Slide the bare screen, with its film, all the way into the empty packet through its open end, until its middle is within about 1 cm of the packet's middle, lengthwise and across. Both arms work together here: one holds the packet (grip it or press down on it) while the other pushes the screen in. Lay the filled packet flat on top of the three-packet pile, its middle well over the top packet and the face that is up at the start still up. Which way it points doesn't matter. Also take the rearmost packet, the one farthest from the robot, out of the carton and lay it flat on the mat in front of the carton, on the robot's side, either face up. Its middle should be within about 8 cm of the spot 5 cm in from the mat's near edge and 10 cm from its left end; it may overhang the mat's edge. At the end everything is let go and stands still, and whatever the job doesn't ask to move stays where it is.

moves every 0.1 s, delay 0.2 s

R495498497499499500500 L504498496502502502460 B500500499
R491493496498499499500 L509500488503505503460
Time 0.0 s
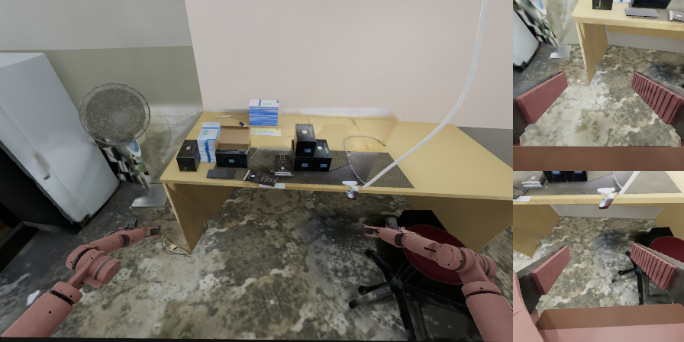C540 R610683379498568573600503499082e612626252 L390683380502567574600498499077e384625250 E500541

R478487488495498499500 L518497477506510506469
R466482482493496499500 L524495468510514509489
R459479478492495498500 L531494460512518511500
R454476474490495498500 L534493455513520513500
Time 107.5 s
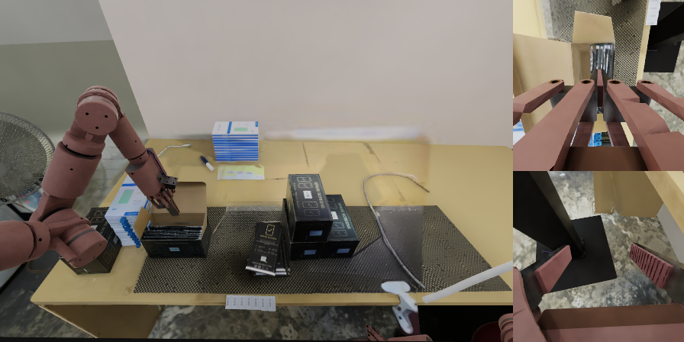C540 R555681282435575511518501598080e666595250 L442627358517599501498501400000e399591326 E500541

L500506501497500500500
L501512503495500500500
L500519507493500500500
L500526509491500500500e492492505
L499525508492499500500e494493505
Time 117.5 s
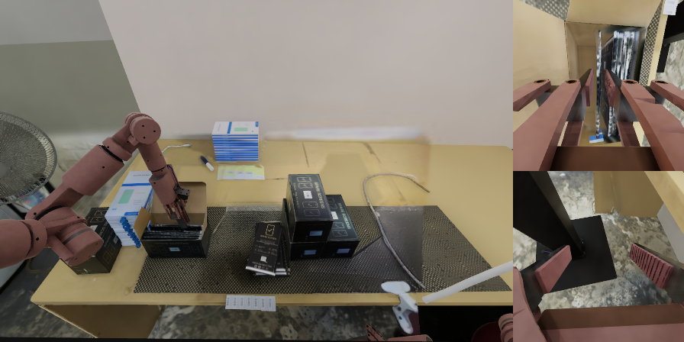C540 R555681282435575511518501598080e666595250 L443648364516598486498486401016e397591326 E500541

L500503500
L500502500
L500502500
L500503500
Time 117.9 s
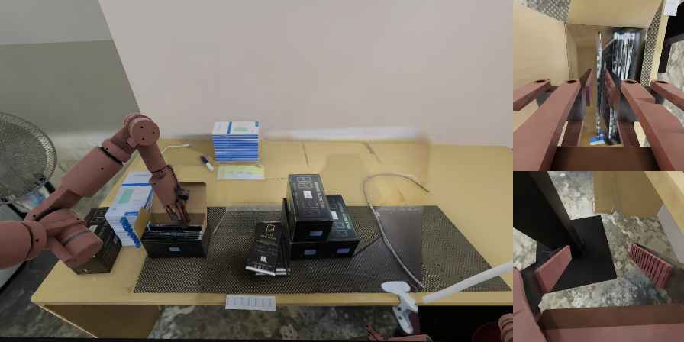C540 R555681282435575511518501598080e666595250 L443649364517598486498486401016e397591326 E500541

L500503500
L500503500
L501502500
L501502500
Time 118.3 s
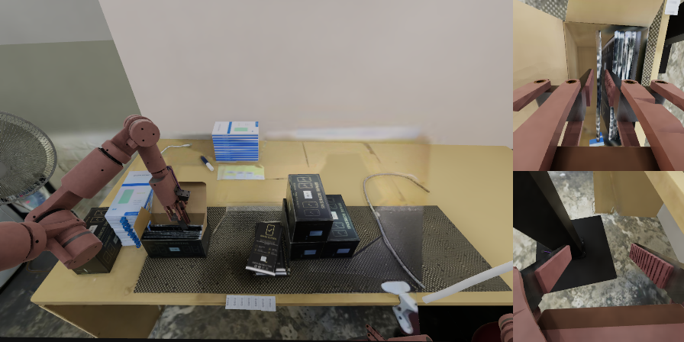C540 R555681282435575511518501598080e666595250 L443650364517598486498486401016e396592326 E500541

L500503500
L500503500
L500502500
L500502500
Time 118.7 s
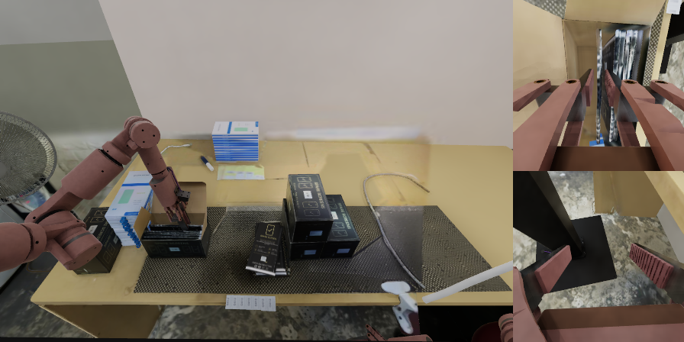C540 R555681282435575511518501598080e666595250 L443650364517598486499486401016e396592325 E500541

L501503500
L501503500
L500502500
L500502500
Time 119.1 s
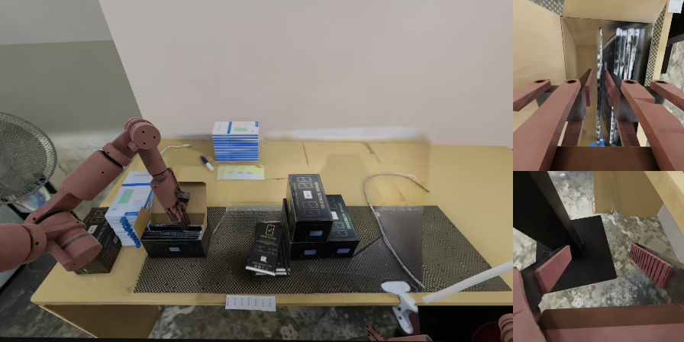C540 R555681282435575511518501598080e666595250 L443651364517598486499486401016e396593325 E500541

L501503500
L501503500
L500502500
L500502500
